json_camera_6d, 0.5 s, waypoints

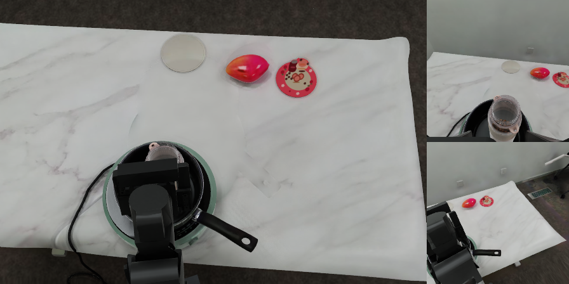R -106 75 973, -11 -64 76, 99 -11 6, 74. Camera 1257, 0 -40 -92
{"arm": {"position": [-0.106, 0.075, 0.973], "rotation": [-0.042, -0.758, -0.651, 0.993, -0.106, 0.060], "gripper": 0.074}}

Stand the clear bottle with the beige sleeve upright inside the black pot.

{"arm": {"position": [-0.100, 0.090, 0.961], "rotation": [-0.051, -0.772, -0.634, 0.994, -0.098, 0.040], "gripper": 0.074}}
